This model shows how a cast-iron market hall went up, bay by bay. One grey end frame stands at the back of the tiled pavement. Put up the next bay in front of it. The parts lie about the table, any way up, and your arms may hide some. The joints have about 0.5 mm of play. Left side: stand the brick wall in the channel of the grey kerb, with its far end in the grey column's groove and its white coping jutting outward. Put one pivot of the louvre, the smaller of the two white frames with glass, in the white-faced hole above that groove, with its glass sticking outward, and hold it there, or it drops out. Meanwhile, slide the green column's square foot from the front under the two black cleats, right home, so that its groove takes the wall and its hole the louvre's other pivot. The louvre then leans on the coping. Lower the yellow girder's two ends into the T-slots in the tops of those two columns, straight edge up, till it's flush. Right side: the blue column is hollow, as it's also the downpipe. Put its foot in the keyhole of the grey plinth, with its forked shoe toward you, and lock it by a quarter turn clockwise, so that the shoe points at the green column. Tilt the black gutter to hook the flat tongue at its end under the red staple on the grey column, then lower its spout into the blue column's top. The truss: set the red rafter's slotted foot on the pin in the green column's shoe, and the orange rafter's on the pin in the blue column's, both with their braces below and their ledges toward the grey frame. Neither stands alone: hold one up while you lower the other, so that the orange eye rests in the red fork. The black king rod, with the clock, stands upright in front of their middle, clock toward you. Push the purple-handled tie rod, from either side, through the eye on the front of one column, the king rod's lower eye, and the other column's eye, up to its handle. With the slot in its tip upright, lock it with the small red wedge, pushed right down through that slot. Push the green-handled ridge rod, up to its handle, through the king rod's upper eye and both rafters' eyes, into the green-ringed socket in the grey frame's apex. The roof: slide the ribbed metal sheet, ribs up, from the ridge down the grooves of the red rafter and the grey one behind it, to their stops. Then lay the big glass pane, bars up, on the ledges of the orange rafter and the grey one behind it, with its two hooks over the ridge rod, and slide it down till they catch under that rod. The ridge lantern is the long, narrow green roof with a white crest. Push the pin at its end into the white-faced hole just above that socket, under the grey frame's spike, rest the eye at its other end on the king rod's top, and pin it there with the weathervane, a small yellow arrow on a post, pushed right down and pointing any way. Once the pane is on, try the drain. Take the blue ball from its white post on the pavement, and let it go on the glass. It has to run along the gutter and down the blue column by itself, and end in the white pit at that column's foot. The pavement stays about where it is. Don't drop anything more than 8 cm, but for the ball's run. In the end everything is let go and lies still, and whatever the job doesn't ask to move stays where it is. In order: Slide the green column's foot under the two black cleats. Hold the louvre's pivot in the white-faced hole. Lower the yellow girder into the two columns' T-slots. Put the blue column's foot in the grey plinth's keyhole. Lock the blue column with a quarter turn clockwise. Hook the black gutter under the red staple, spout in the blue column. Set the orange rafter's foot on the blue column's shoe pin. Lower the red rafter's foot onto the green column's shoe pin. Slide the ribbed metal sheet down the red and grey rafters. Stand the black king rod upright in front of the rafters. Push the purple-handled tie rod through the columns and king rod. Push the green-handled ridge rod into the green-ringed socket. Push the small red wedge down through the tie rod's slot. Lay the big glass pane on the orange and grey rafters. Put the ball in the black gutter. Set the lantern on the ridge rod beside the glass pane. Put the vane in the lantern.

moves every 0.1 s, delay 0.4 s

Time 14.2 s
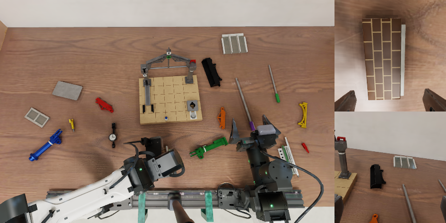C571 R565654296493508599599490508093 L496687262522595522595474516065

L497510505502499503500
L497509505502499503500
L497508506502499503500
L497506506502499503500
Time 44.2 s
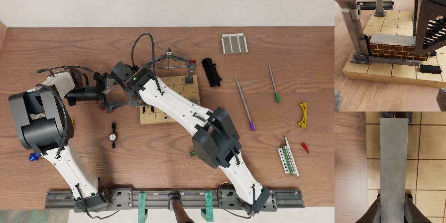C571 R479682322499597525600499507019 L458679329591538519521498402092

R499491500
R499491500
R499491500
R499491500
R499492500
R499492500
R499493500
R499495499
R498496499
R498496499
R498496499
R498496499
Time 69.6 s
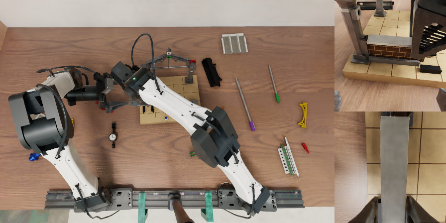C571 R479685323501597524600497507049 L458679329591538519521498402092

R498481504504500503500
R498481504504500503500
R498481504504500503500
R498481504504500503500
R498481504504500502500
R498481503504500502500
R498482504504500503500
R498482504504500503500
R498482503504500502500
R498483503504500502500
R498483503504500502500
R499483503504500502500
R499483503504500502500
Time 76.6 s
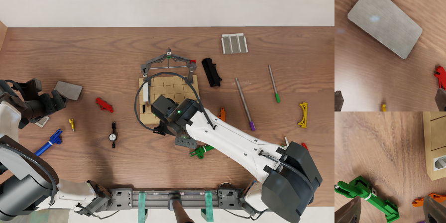C571 R523676286522597512514485598059 L393676314508589545586471542089

R528517481492473489500 L457511487485474504500
R522516485493478491500 L465509489488479505500
R515514489494483492500 L469508490489482505500
R511513490494487494500 L472507490490484504500
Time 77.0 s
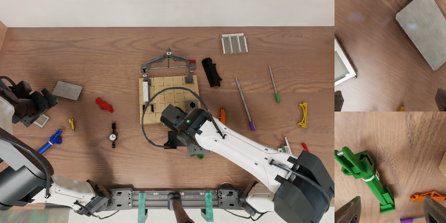C571 R532678281527596513488490599059 L384678312498595532574479565089

R510513490494490494500 L473507491491485504500
R509513490494491495500 L475507491491486504500
R508513490495492495500 L477506491492488503500
R507512491495493496500 L481506493494491503500
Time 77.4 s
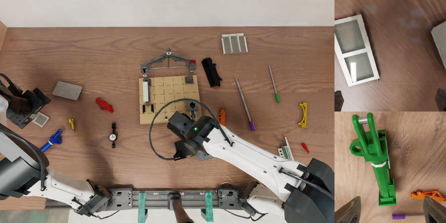C571 R537679279530594515472494596059 L377679311492597523562487577089

R505511492496495497500 L482506493494491503500
R504511492496496497500 L482507493494491503500
R504512492496496497500 L480507493493491503500
R505512492496496496500 L482507492494492503500
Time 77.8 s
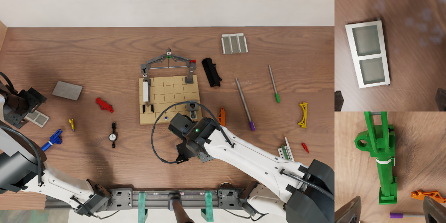C571 R538679278531594515467496594059 L373680309489598517555492583089

R505512492495496496500 L484506493495494503500
R504512491495496497500 L487505494496495503500
R504512491495496497500 L488505495496496502500
R504512491495497497500 L489505495496496502500
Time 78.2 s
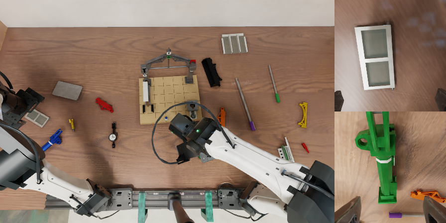C571 R538679278530594515467495594059 L371680309488598513550495586089

R504512491495497497500 L489505495496497502500
R504512491495497497500 L489506495496497502500
R504512491495497497500 L489506495496497502500
R504512491495497497500 L489506495496497502500
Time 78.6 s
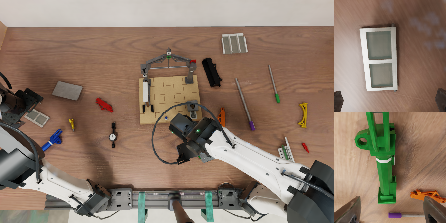C571 R538679278530594516466495594059 L370680309487598513549495587089

R503510493496497497500 L489506495496497502500
R501508495497498498500 L489506495496497502500
R501506497497499499500 L491505495497497502500
R501505497 L494502496
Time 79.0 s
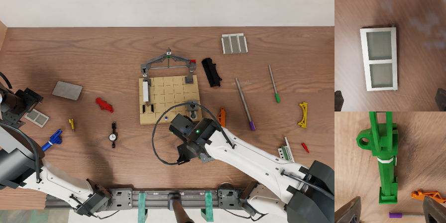C571 R539680277531594515465497594059 L370680309487598512549495587089

R501505497 L497500499
R501505497
R501505497
R501505497
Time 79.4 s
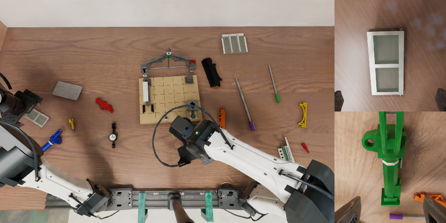C571 R539681277532594514464498593059 L368682307486599509547499588089

R500504498
R500503499
hold
hold
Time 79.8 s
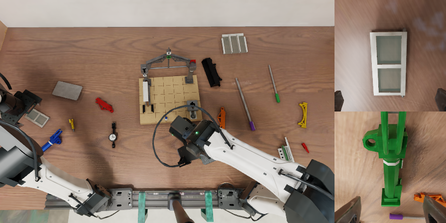C571 R539681277533594514464499593059 L368682307485599509547499589089

hold
R502506500 L499505501
R504510502 L498510501
R507517502 L497518501
R508519503 L498523499
R510518503 L500525496
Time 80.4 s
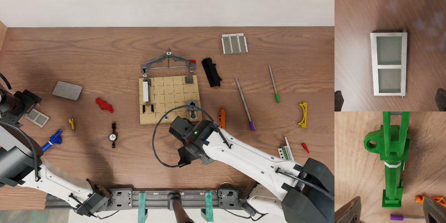C571 R539682277532594514463499593059 L367682307485598509546499589089

R508511502500501500500 L504521493497500497500
R507509502 L506520492497500497500
R506508503 L505520492497501497500
R507507503 L505520492497501497500
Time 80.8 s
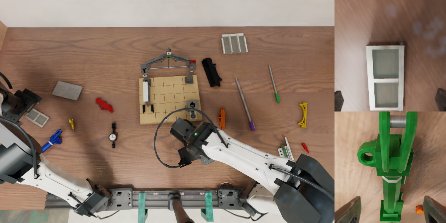C571 R540689277532594514462499593059 L365686310482598511546498589089

R507507502 L506520491497501497500
R507508502 L507520492497500497500
R505505503 L507516491497501497500
R505504502 L507516491497501497500
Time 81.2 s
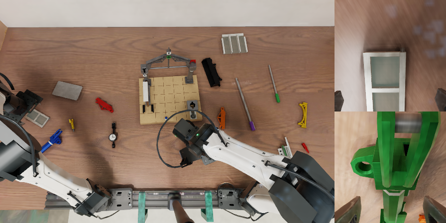C571 R541692277531594514462499593059 L364689310483598511546498589089

R505505503 L507516492497501497500
R505504502 L507515492497501497500
R505502502 L507514491497501497500
R504500502 L507511491498501498500
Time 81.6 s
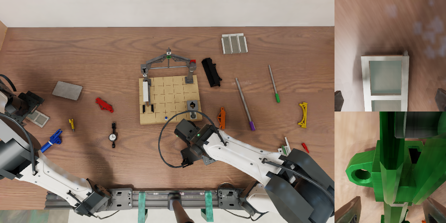C571 R542694277531594514462499593059 L364691310483598511546498589089

R503500502 L507510491498501498500
R503500502 L508510491497501497500
R503500502 L507508492497501497500
R503499502 L507508492498501498500
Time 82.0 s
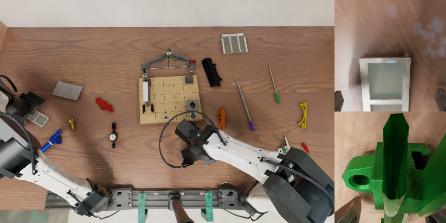C571 R543695277531594514462499593059 L363693311483598511546498589089

R503499502 L507508492498501498500
R503499502 L507508492497501497500
R503499502 L507507492497501497500
R503499502 L507507492498501498500
R502499502 L506507493498501498500
L506507493498501498500
L506507492498501498500
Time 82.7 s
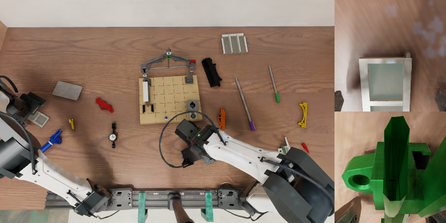C571 R543695277531594513462499593059 L364693310483598510546498589089

L506507492498501498500
L506507492498501498500
L506507493498501498500
L508509491497501497500
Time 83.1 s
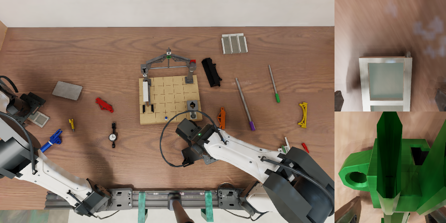C571 R543695278531594513463499593059 L364693310483598510546498589089

L508509491497501497500
L507507493498501498500
L505504495
L504503496
L503503496
L503503496
